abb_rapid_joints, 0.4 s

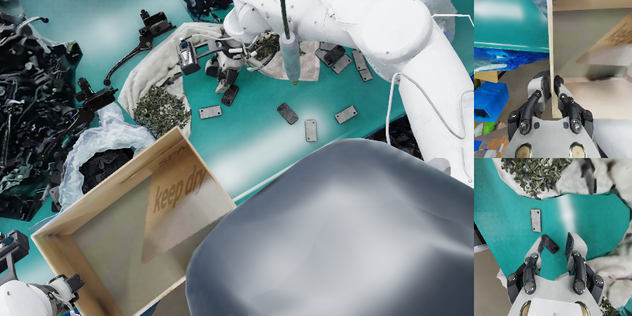R joints -6 -62 -26 -47 2 -48 38, 490 -171 37, -8 49 -87, 87 -39 -30, 45. L joints -81 -51 93 -133 -58 18 -31, 282 299 250, 8 -4 -100, -3 -100 3, 4. Camera 179 12 1025, 14 -11 -99, -61 -79 0
T_ROB_R: MoveAbsJ [-5.9,-62.3,-26.0,-46.6,2.3,-47.8,37.9], vmax, fine, tool0;
T_ROB_R: g_MoveTo 44.6;
T_ROB_L: MoveAbsJ [-81.5,-51.3,93.0,-133.1,-58.3,18.4,-31.1], vmax, fine, tool0;
T_ROB_L: g_MoveTo 3.8;

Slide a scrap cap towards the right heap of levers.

T_ROB_R: MoveAbsJ [-6.0,-61.7,-26.3,-48.8,1.9,-46.2,37.3], vmax, fine, tool0;
T_ROB_R: g_MoveTo 44.1;
T_ROB_L: g_MoveTo 0.0;
